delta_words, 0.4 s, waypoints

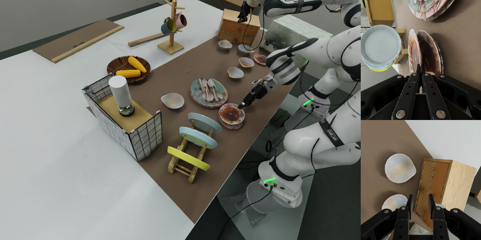R 474 465 1246, -1 83 56, -2 -56 83, 30. L 418 662 592, -73 44 -52, 37 90 24, 3. Camera 723, 9 81 58, 99 -11 0

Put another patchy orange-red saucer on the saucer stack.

R away 1 tipaway 0 close 1 L right 6 down 19 near 6 ccw 1 close 2
